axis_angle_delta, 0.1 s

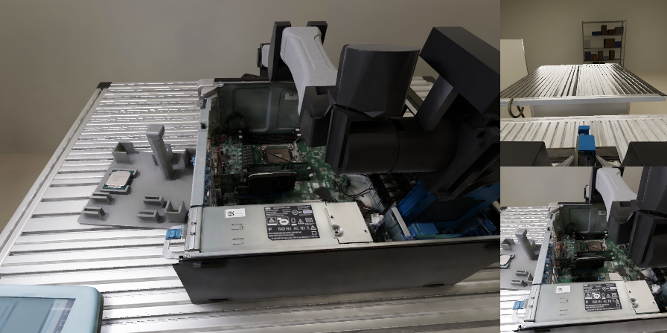R 446 426 235, -44 90 1, 89 45 -3, 21. Camera 747 245 451, -64 -26 -73, -39 92 2

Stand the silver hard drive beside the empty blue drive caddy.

position: -0.4 -0.2 1.7; rotation: 0.47 -0.89 0.00 1.7; gripper: 1.1
